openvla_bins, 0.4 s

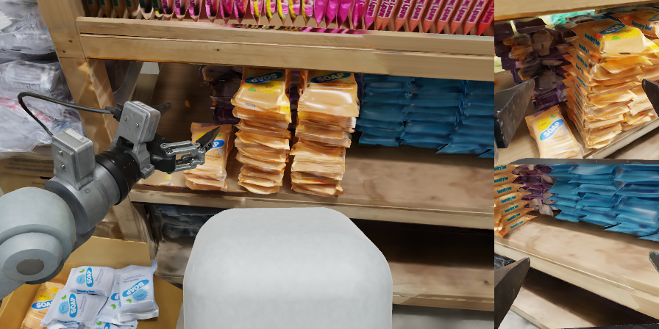R 465 89 816, -42 -51 75, 90 -31 29, 101. L -80 -72 738, 54 -50 67, 83 42 -35, 91. Camera 800, 0 -64 -77

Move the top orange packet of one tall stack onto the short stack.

128 128 128 128 128 128 255 158 118 122 129 131 131 226
